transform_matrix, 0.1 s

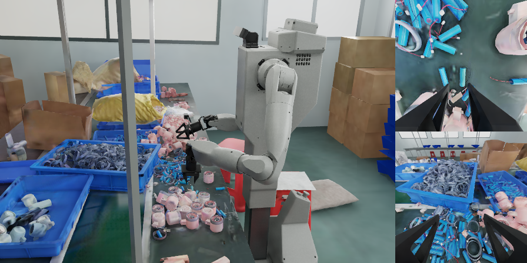R 453 -251 206, 93 0 -36, 0 -100 0, 89. L 406 79 54, 2 -18 -98, -100 4 -3, 38. Camera 546 1735 947, -10 -93 -34, -99 11 0
right matrix: 0.361 0.001 0.933 0.453 -0.004 -1.000 0.003 -0.251 0.933 -0.004 -0.361 0.206; gripper: 0.089
left matrix: -0.040 -0.999 0.018 0.406 -0.984 0.037 -0.176 0.079 0.175 -0.025 -0.984 0.054; gripper: 0.038

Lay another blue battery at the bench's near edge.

left matrix: -0.050 -0.999 -0.007 0.397 -0.982 0.050 -0.182 0.074 0.182 -0.002 -0.983 0.045; gripper: 0.039
